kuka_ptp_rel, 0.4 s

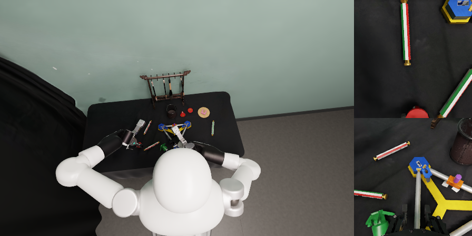R joints 40 35 -73 -109 74 27 -38, 420 44 75, 60 51 -62, 57 -81 -13, 31. L joints -99 59 129 -100 -109 48 16, 390 294 40, 12 -6 -99, -45 -89 0, 41. Camera 0 -2 1267, 44 0 -90, -5 -100 -2

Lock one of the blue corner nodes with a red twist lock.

R: PTP_REL {A1 0.61, A2 4.93, A3 4.19, A4 0.44, A5 7.28, A6 0.11, A7 11.30}
R: GRIP(32.2)
L: PTP_REL {A1 -4.81, A2 3.90, A3 -1.08, A4 -4.55, A5 -1.21, A6 2.99, A7 0.87}
L: GRIP(0.0)
